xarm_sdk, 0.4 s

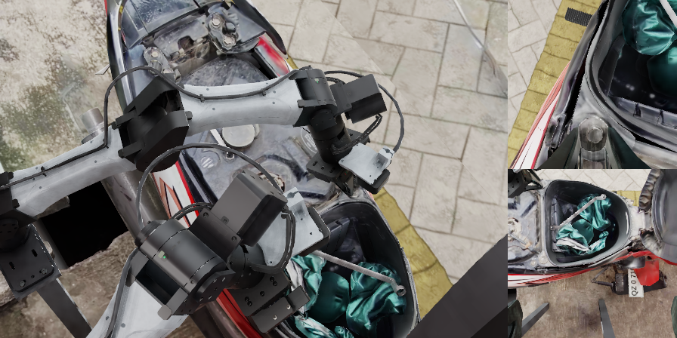R 275 -161 522, 49 -2 -87, -3 -100 1, 98. L 538 -19 200, 14 -45 -88, -95 -31 1, 19. Camera 81 -414 1444, 24 37 -90, 84 -54 0
right.set_servo_cartesian([275.1, -161.0, 521.7, 179.6, -29.6, -1.3])
right.set_gripper_position(849)
left.set_servo_cartesian([538.0, -18.8, 199.8, 179.3, -27.8, -71.4])
left.set_gripper_position(160)

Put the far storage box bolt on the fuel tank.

right.set_servo_cartesian([275.0, -161.0, 521.8, 179.6, -29.6, -1.3])
right.set_gripper_position(850)
left.set_servo_cartesian([538.1, -18.8, 199.0, 179.2, -27.9, -71.3])
left.set_gripper_position(0)
